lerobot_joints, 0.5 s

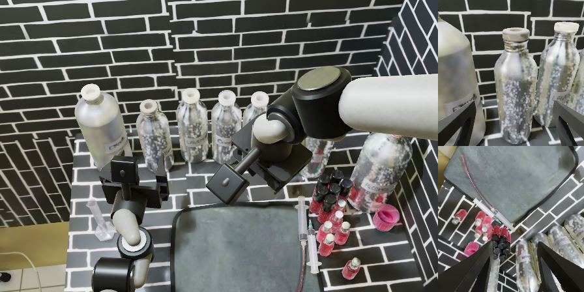R joints -100 34 -101 -101 14 9 -58, 383 -47 278, -1 -1 -100, 72 69 -1, 44. L joints 26 16 -5 -116 5 0 -2, 508 173 150, 99 -12 -7, -12 -99 0, 75. Camera 21 33 904, 56 -1 -83, -2 -100 0
{"right_j1.pos": -100.5, "right_j2.pos": 33.7, "right_j3.pos": -100.6, "right_j4.pos": -101.2, "right_j5.pos": 13.8, "right_j6.pos": 8.9, "right_j7.pos": -58.4, "right_grip.pos": 48, "left_j1.pos": 25.5, "left_j2.pos": 15.5, "left_j3.pos": -4.8, "left_j4.pos": -116.1, "left_j5.pos": 4.5, "left_j6.pos": 0.4, "left_j7.pos": -2.1, "left_grip.pos": 83}

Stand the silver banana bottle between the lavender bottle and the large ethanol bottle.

{"done": true}
